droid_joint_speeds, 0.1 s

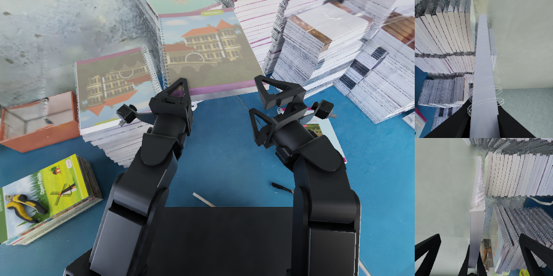R joints 10 -8 6 -131 -73 -29 32, 479 -78 490, 89 46 -2, 3 -10 -99, 99. L joints -5 -2 -22 127 89 29 11, 507 78 496, 98 -18 5, -5 0 100, 20. Torso joints 318. Base. Camera 218 27 784, 49 0 -87, 0 -100 0

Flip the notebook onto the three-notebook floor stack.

[0.00, -0.38, 0.09, 0.10, -0.04, -0.02, -0.15, 0.14, 0.00, 0.00, 0.00, 0.00, 0.00, 0.00, 0.00, 1.00, 0.000, 0.000, 0.000, 0.00]
